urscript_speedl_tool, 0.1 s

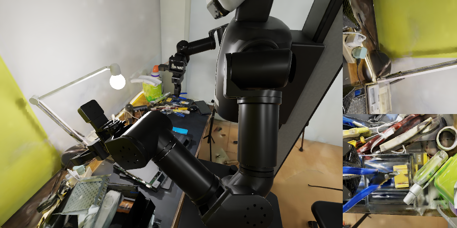R 44 644 1049, 2 100 5, 38 -6 92, 12. L -294 472 421, -70 57 42, 52 2 85, 92. Camera 717, 0 61 79, 100 0 0

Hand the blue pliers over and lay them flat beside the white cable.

speedl(in_tool([0.000, 0.000, 0.000, 0.00, 0.00, 0.00]), a=5) # right
rq_move(255) # right
speedl(in_tool([-0.008, 0.012, -0.004, -0.03, -0.01, 0.03]), a=5) # left
rq_move(11) # left
